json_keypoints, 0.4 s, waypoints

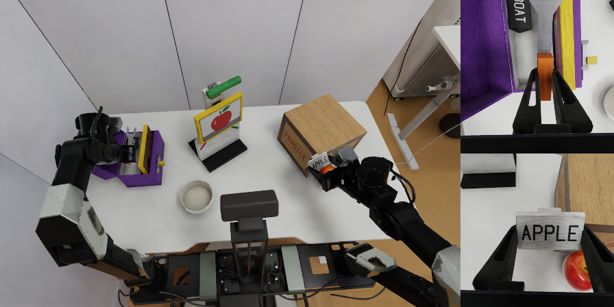R 251 -224 188, 80 41 -45, 46 -89 3, 66. L 328 369 174, 51 0 -86, -5 -100 -3, 16. Camera -85 49 829, 52 -1 -86, -5 -100 -2
{"right": {"points": [155.0, -273.0, 241.3, 230.7, -186.4, 186.5, 270.6, -262.3, 188.7]}, "left": {"points": [267.0, 369.4, 277.5, 327.2, 351.6, 173.7, 329.0, 387.3, 174.7]}}

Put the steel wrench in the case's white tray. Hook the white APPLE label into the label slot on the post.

{"right": {"points": [216.2, -108.5, 218.6, 297.5, -31.9, 169.4, 321.1, -70.0, 169.6]}, "left": {"points": [296.9, 384.8, 255.9, 337.6, 373.8, 143.1, 337.9, 393.8, 143.0]}}
